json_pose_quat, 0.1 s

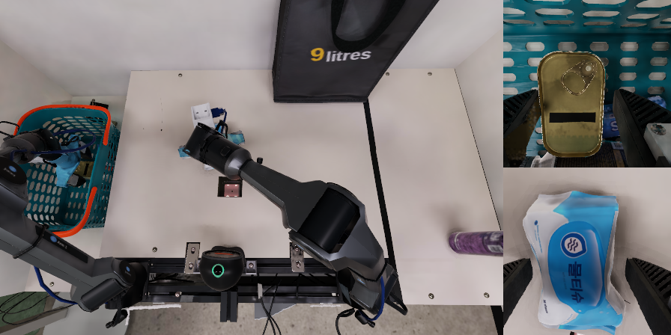R 352 80 182, 36 9 -93, 25 -97 1, 94. L 329 549 48, 2 19 -98, 100 -6 1, 68. Camera 92 -33 827, 29 1 -96, 0 -100 -1
{"right": {"position": [0.352, 0.080, 0.182], "rotation": [0.020, -0.974, -0.126, -0.186], "gripper": 0.094}, "left": {"position": [0.329, 0.549, 0.048], "rotation": [0.060, -0.724, -0.683, -0.072], "gripper": 0.068}}

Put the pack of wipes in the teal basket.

{"right": {"position": [0.334, 0.072, 0.227], "rotation": [0.022, -0.974, -0.126, -0.187], "gripper": 0.095}, "left": {"position": [0.323, 0.545, 0.091], "rotation": [0.062, -0.724, -0.684, -0.060]}}
